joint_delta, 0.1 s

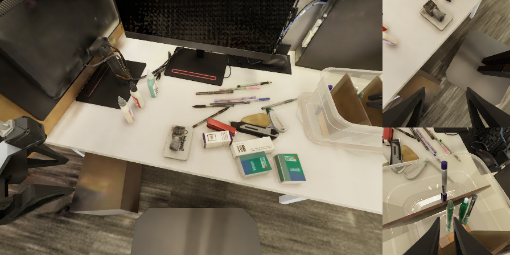R joints -83 85 106 -86 -48 45 -4, 491 -430 129, 47 57 -68, 85 -50 18, 18. L joints -38 -68 27 145 72 -19 -68, 292 243 171, 24 -43 -87, -87 -50 0, 56. Torso joints 100. Base. Camera 219 26 461, 50 0 -87, 0 -100 0

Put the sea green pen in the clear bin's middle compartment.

R483513487500491521515500 L500500500500500500500501 B500500500
